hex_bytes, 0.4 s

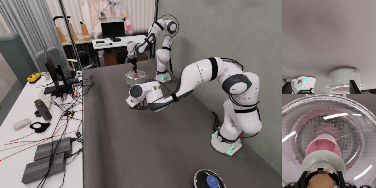R -63 767 1465, 17 98 -2, 8 1 100, 50. L 0 656 801, 7 71 70, -100 1 9, 88. Camera 950, 0 61 79, 100 0 0

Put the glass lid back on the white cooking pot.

80280F7EC80080A802011800800800800800800015
